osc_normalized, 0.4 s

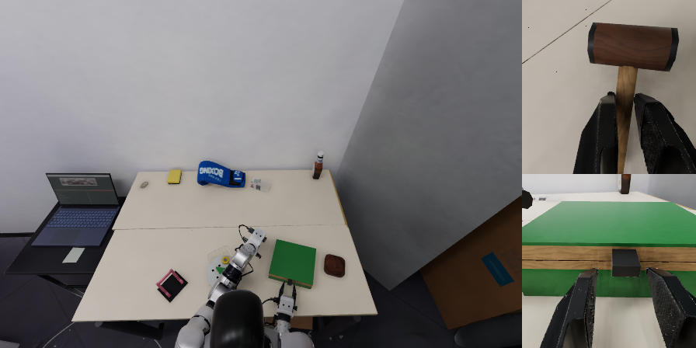R 231 -167 40, 96 -27 -5, -27 -96 2, 36. L 409 -33 60, 62 -23 -75, -53 -83 -18, 14. Camera -62 -44 1023, 69 -2 -73, -3 -100 0

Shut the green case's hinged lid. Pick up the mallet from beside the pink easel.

[0.001, -0.001, -0.001, -0.002, 0.000, -0.002, 0.12, 0.000, 0.000, -0.004, 0.006, 0.002, -0.004, 1.00]
